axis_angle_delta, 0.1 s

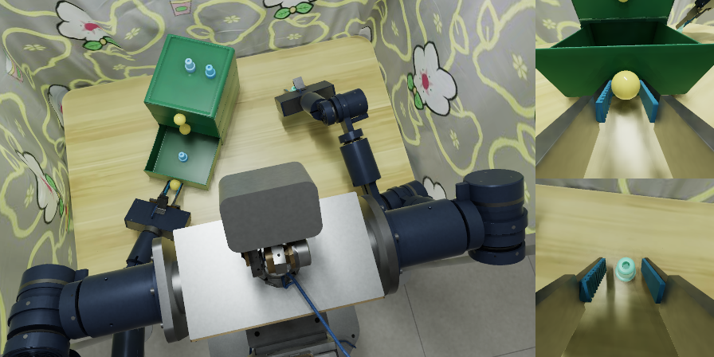R 537 -186 32, 63 8 -77, 14 -99 1, 42. L 306 226 40, 81 -40 -43, -45 -89 -1, 31. Camera -36 22 1227, 25 -5 -97, -21 -98 0

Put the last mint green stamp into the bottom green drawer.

right position: 0.0 0.0 0.0; gripper: 3.5
left position: 0.0 0.0 0.0; rotation: 0.80 -0.35 -0.49 0.1; gripper: 0.0
